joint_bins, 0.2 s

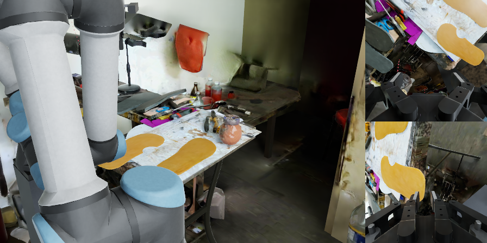R joints -99 -68 144 -191 -129 140, 84 112 56, 67 23 -71, -64 -30 -71, 22. L joints -203 -118 115 -90 -90 19, 330 313 324, 4 -1 -100, -66 -75 -2, 85. Camera -329 -755 596, 61 68 -40, 74 -67 0

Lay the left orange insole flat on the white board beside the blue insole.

138 157 119 105 97 143 67 128 128 128 128 128 128 255
